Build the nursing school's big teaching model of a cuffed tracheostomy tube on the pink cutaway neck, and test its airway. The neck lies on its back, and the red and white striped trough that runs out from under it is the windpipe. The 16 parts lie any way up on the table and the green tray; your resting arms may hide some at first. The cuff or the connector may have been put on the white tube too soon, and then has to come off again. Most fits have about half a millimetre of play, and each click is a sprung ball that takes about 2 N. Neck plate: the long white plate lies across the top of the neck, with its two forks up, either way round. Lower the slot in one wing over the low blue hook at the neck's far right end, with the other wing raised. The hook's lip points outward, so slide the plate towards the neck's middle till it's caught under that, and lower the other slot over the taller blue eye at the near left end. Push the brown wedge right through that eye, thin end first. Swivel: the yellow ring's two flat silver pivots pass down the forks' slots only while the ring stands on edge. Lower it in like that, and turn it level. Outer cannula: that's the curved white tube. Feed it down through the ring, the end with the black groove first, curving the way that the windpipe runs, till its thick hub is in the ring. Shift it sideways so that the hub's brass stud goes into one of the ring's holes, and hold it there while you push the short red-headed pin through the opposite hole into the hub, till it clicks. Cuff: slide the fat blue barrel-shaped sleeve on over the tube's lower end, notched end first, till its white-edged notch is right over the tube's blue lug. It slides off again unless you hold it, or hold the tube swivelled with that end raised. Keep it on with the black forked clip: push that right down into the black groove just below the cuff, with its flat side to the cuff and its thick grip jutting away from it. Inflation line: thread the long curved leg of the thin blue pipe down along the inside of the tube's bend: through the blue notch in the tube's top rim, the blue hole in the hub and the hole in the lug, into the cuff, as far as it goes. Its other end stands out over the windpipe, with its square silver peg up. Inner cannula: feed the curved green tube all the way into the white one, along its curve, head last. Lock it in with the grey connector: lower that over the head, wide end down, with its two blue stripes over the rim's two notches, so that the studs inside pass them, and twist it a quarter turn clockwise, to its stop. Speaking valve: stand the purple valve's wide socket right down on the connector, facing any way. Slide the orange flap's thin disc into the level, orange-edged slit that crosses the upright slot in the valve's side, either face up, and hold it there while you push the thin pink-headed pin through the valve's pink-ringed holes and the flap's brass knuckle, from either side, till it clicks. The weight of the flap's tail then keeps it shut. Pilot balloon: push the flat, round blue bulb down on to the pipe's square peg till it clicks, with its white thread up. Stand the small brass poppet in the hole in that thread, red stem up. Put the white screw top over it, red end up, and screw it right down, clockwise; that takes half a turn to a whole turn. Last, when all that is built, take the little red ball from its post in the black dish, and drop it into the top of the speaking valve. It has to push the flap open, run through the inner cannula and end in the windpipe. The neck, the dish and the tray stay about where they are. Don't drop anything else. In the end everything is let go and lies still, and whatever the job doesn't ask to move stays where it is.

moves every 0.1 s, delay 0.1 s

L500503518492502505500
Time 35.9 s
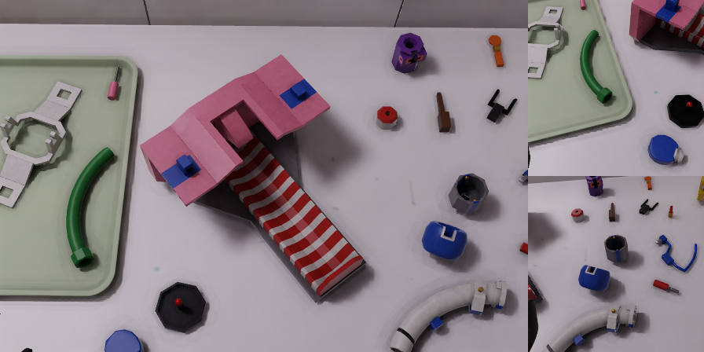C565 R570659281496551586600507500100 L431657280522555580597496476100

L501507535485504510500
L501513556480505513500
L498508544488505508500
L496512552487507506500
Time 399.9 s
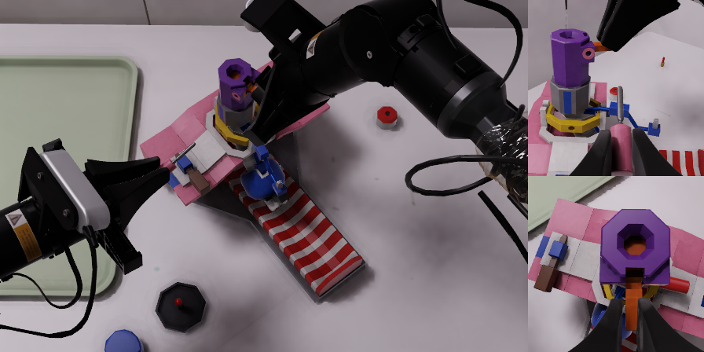C565 R498659348454584529556502583008 L468660324579518559561489422011

hold
L505501505491499499490
L511502509482498498490
L516500517473493496490
L519499523467489496490
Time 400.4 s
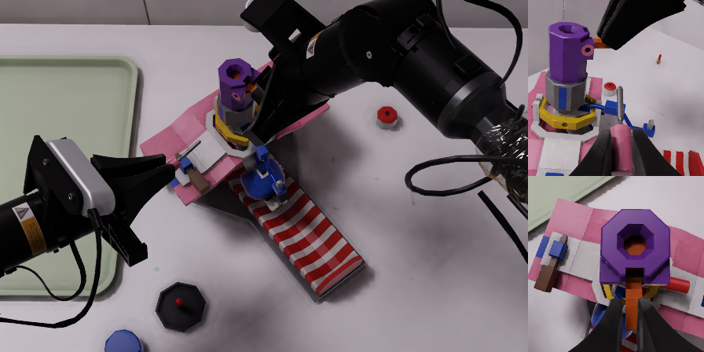C565 R498659348455584529556502583008 L470659326579524557562478424011

L517499526468484496490
L515499527471482496490
L513503525481486498490
L512506524490491499490
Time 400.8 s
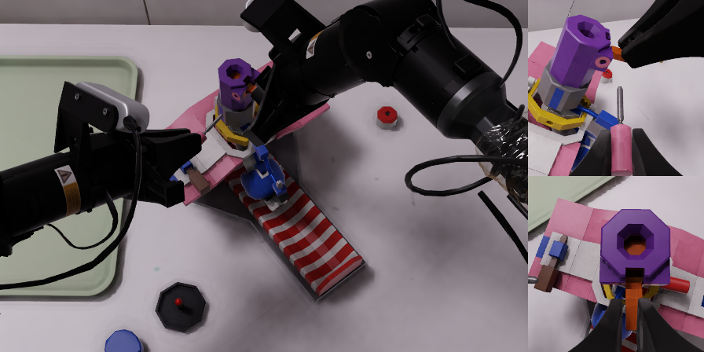C565 R498659348455584529556502583008 L477657333572539558570453446011

L508507516497496501490
L504505510
L501502506
L501500505
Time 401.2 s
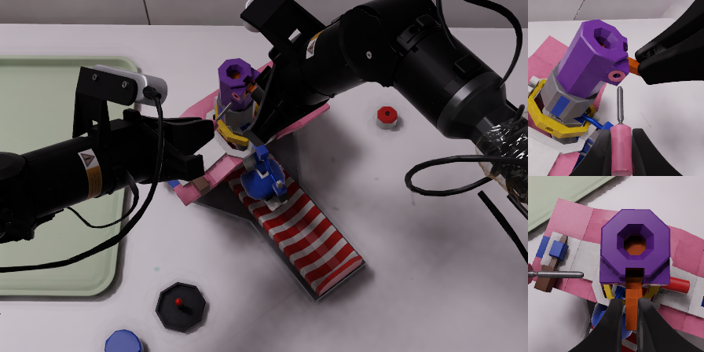C565 R498659348455584529556502583008 L479658336569542559572449452011

L501500505
L501501505
L500501503
hold
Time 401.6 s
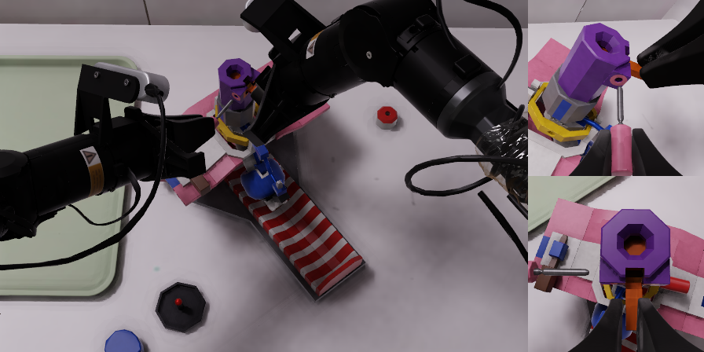C565 R498659348455584529556502583008 L479659337568542560572450453011

hold
hold
L501500501499500499490
R500501499 L501501501
L502501502
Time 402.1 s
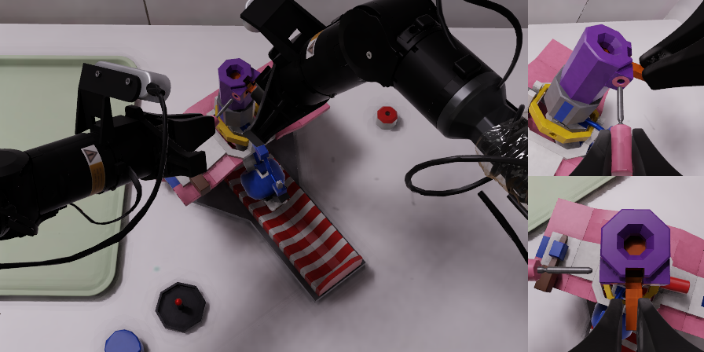C565 R498659348455584529556502583008 L480659338568542560573450453011

R500500499 L503500502
L503499502
L503499503
L503499503
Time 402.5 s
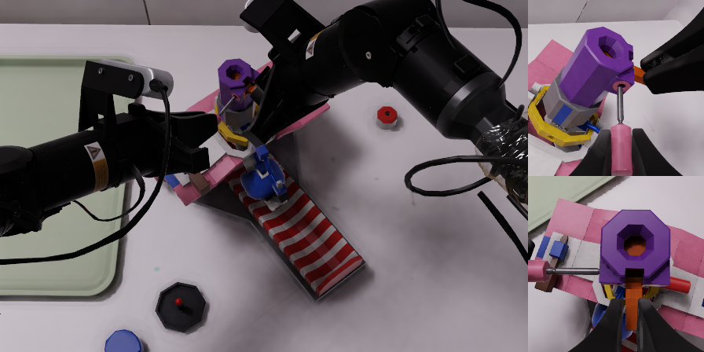C565 R498659348455584528556502583008 L480659338568542560572449453011

L503500503
L503500504
L503500504
L502501503
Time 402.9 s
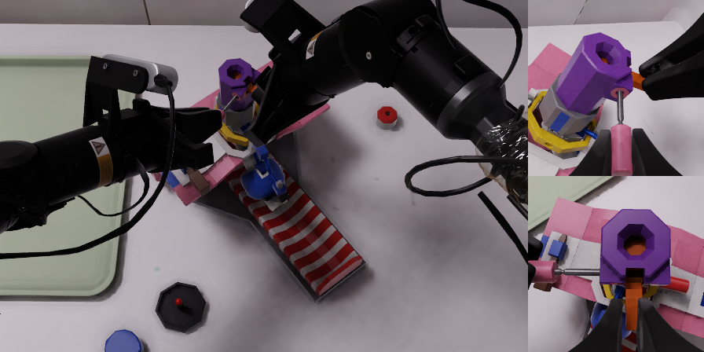C565 R498659348455584529556502583008 L481659340569542559572449453011

hold
hold
hold
hold
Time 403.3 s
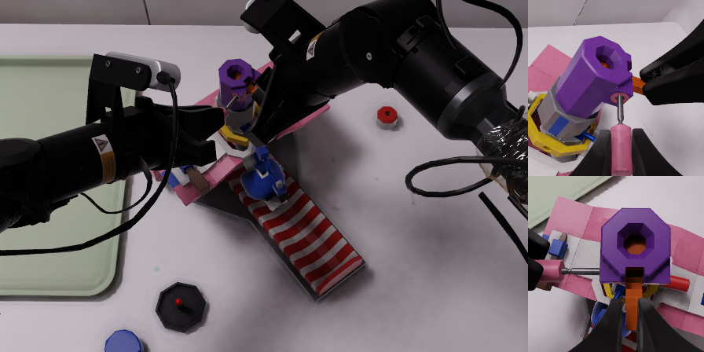C565 R498659348455585529556502583008 L482659340569542559572449453011

R499498501
R499497501
R499498500
R499498501
R499498501
R499498501
R499498501
R499498501
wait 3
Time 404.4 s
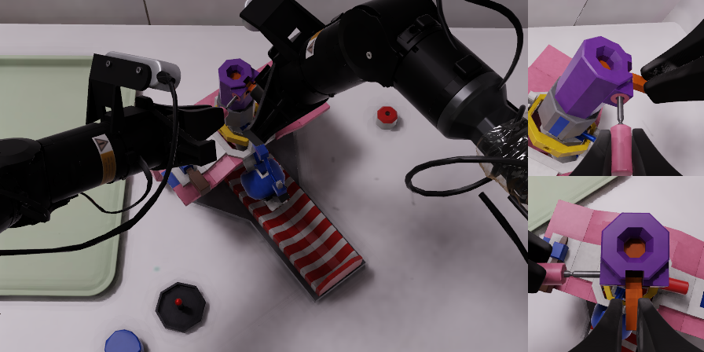C565 R498659348455584529556502583008 L482659340569542559572449453011

hold
L500500502500501500490
L501500503
L502500504
L503500503
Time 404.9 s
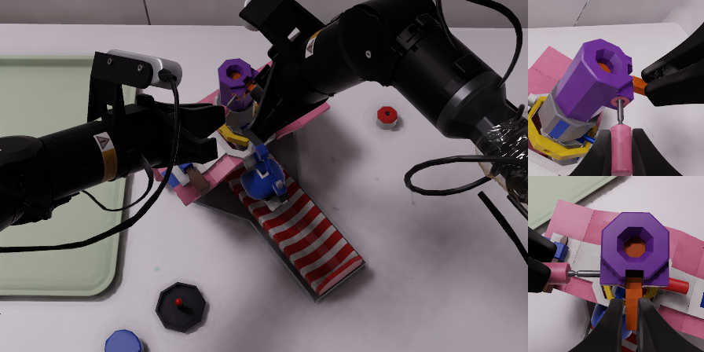C565 R498659348455584529556502583008 L482659341569542559572449453011

L503500503
L503500503
L503500503
L503500504
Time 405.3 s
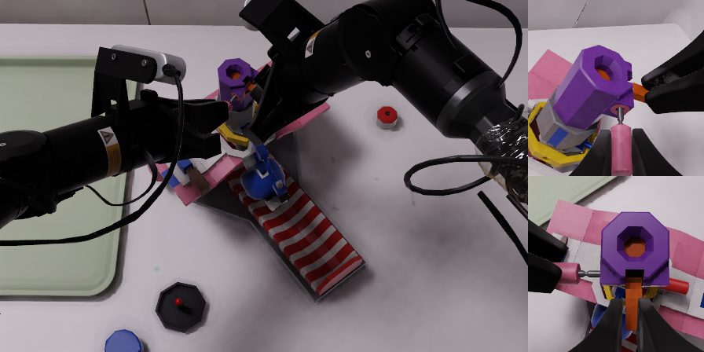C565 R497659348455584529556502583008 L483659342569542559572449453011

L503500504
L504500504
L503500504
L503500503
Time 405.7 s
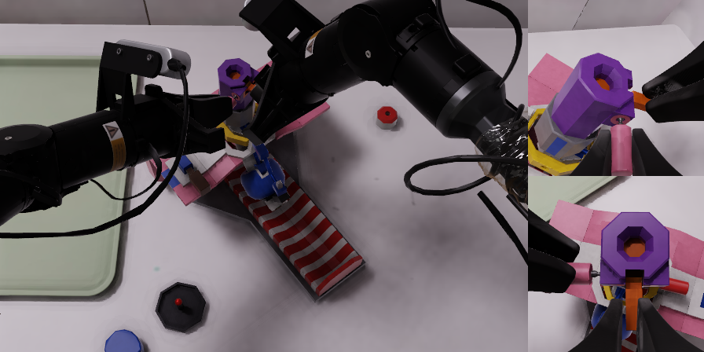C565 R497659348455584529556502583008 L484659344569542559572449452011

L503500503
L503501503
L502500502
hold
